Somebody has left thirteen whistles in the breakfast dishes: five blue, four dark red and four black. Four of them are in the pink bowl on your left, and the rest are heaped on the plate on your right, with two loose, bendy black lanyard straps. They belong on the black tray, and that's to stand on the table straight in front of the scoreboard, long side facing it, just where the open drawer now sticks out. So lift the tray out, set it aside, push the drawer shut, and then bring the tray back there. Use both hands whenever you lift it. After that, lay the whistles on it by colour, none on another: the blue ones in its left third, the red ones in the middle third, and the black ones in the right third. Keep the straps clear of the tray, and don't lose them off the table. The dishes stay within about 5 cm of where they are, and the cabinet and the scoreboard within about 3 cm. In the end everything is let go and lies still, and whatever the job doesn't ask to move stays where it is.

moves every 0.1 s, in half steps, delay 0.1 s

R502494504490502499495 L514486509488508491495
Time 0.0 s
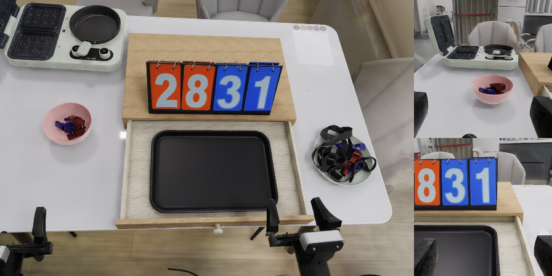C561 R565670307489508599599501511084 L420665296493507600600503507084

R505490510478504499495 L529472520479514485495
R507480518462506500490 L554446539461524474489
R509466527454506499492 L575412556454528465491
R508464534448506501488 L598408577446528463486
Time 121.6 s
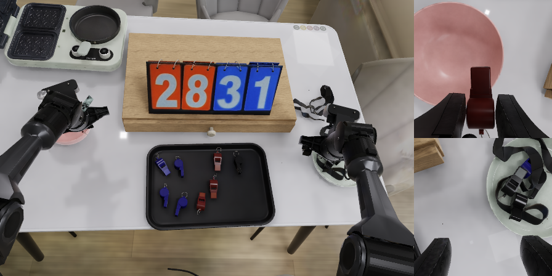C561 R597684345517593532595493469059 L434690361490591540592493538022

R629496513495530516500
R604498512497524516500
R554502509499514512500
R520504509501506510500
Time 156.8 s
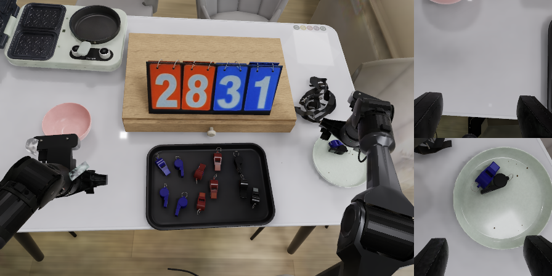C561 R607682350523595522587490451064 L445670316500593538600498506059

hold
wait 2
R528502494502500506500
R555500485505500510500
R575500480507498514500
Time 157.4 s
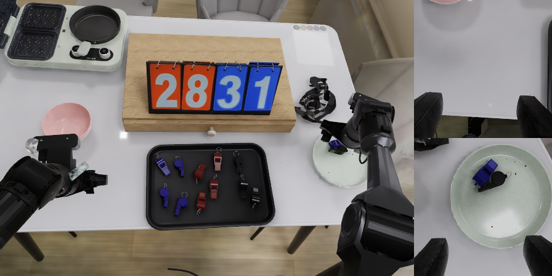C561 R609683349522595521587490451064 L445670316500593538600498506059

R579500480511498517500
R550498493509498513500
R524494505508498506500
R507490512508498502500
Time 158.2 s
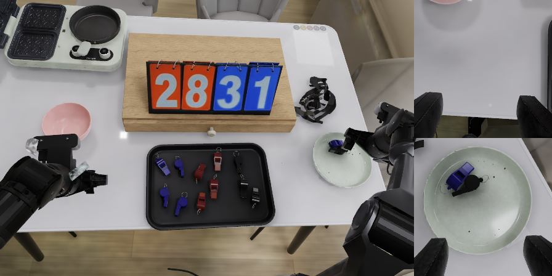C561 R621684345515596524588498452064 L445670316500593538600498506059

R500496504
hold
hold
hold
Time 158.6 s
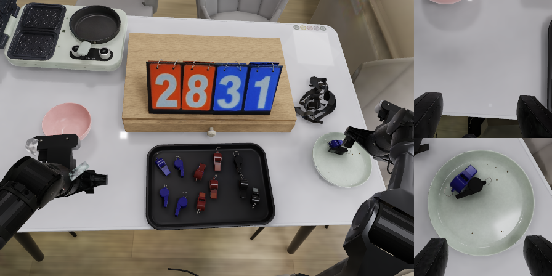C561 R620683346514596526588500452064 L445670316500593538600498506059

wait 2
R502506506496486496492
R503512512492472494492
R505522520485448489500
R503526524479434487500
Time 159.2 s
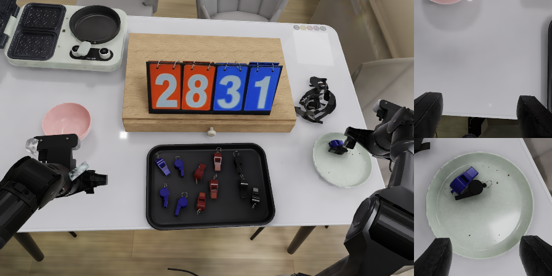C561 R621684348514596525592497461057 L445670316500593538600498506059

R501530524475424485500
R499528522473420484500
R499528522473416482500
R501528520473416482500
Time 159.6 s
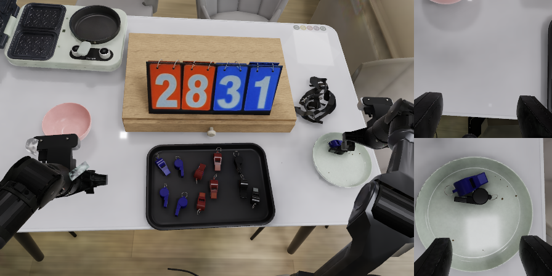C561 R623689353512597520599488501057 L445670316500593538600498506059

R501530518473416482500
R501530518471418482500
R499528512473422482500
R500526508473426482500
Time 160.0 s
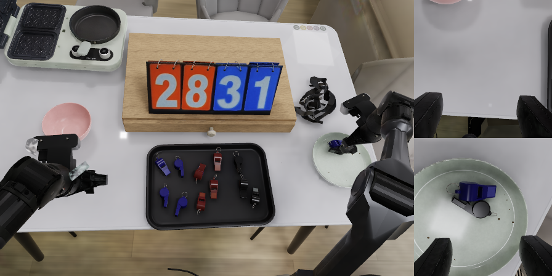C561 R624696359512598514586483547057 L445670316500593538600498506059

R500542500476450493500
R500556496478472499500
R499540490482490501500
R497514488488496501500
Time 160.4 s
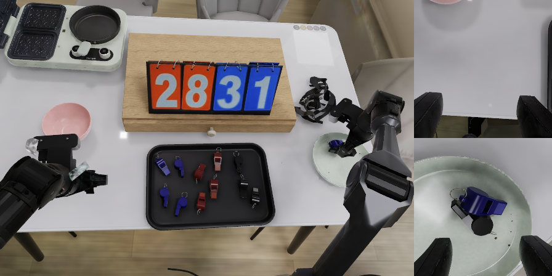C561 R624705361512599507570486570057 L445670316500593538600498506059

R495492488494496500500
R495484488
R495484488
R493484486
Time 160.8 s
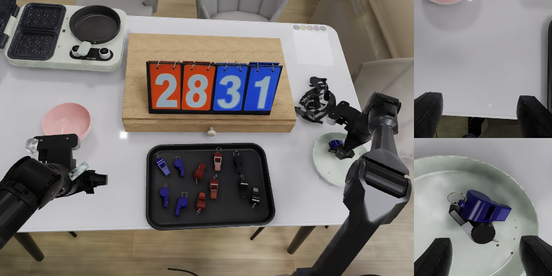C561 R625707361512599506570488571057 L445670316500593538600498506059

R495486488
R495488490
R496494492
R496502494
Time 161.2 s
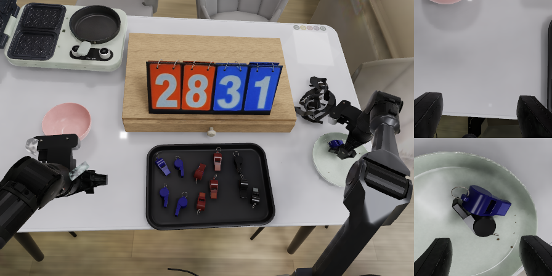C561 R625705360512599505569488571057 L445670316500593538600498506059

R498504496
R498504498
hold
hold
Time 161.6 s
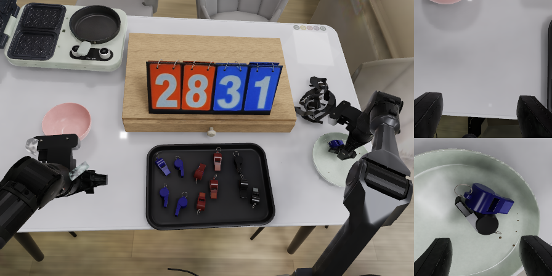C561 R624705360512599504569488571057 L445670316500593538600498506059

R500514500498500500500
R502526500496502502500
R502538502494502502500
R502546502494502504500
R504544504
R506538508
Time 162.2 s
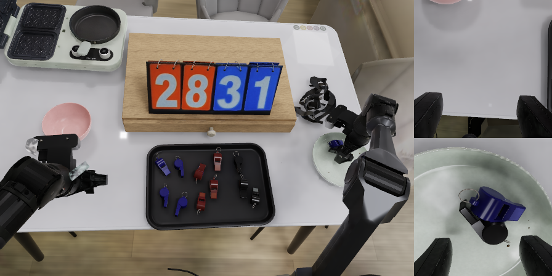C561 R624711359511599500569493572057 L445670316500593538600498506059

R504524508
R504516506
R502510504
R502508502
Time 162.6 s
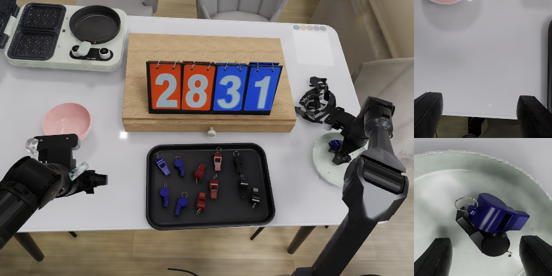C561 R624713359511599500569493572057 L445670316500593538600498506059

R502508504
R502508504
R502508502
R502504502500502500460
R500500502500500500460
R500500500500500500460
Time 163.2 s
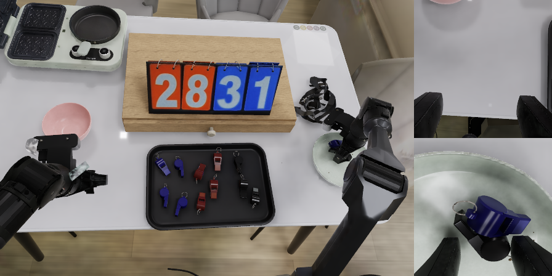C561 R624715359511599500569493572033 L445670316500593538600498506059

R502498502502500500476
R502498502502500500477
R500498500500500500477
hold
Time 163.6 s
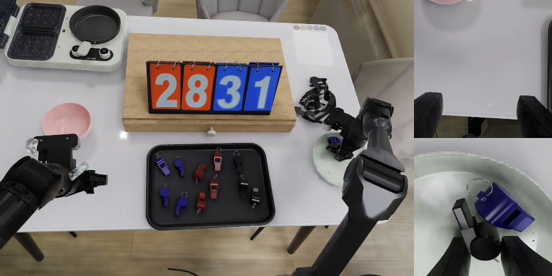C561 R624715360511599500569493572024 L445670316500593538600498506059

hold
R500488500
R498480500
R498456500504500496490
R496432500508500496490
R490412497514506495490
R482406491516512495490
R469422480520538503490
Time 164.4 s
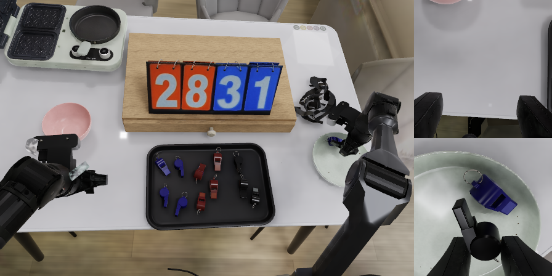C561 R624704360514599506570486570024 L445670316500593538600498506059

R459440472519562511490
R454450467521578517490
R452450467523582519490
R450448467523582519490
